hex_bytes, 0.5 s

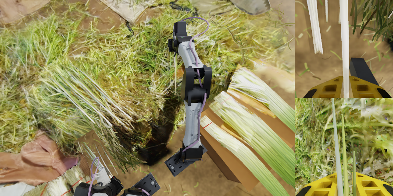R 168 750 617, 3 81 59, 100 -1 -5, 13. L -151 845 -138, 12 99 6, 72 -13 68, 6. Camera 998, 0 94 35, 100 0 0

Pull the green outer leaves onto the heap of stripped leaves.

6C58AD9F48208537D2E6379880BC737F67E6802F9E
